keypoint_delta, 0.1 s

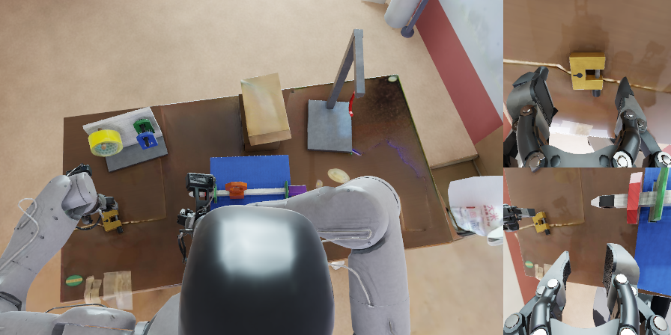R -148 1015 254, -39 80 47, 91 40 7, 39. L -435 1158 298, -4 100 8, 93 1 36, 71. Camera 1224, 1 93 35, 100 -1 0

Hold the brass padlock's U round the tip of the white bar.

R492500502496499498504504497 L500500500504500502496500499
